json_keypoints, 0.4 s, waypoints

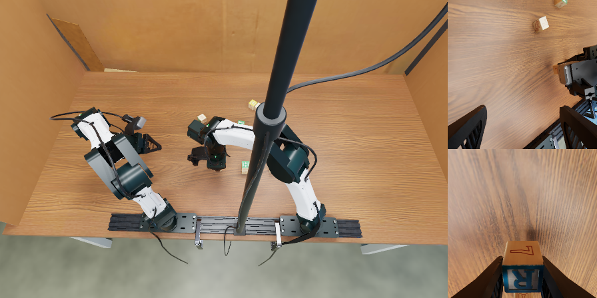R 218 81 52, -1 -1 -100, 100 1 -1, 29. L 227 310 163, 25 -62 -75, -20 -79 59, 66. Camera -196 30 930, 49 3 -87, 3 -100 -1
{"right": {"points": [219.7, 82.4, 172.3, 193.9, 80.6, 52.6, 243.1, 80.9, 52.1]}, "left": {"points": [197.6, 384.6, 252.5, 218.8, 276.5, 188.4, 235.7, 344.1, 137.8]}}

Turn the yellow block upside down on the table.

{"right": {"points": [218.9, 80.2, 158.3, 207.8, 78.5, 38.5, 227.8, 78.6, 38.3]}, "left": {"points": [197.6, 384.6, 252.5, 218.8, 276.5, 188.3, 235.7, 344.0, 137.8]}}
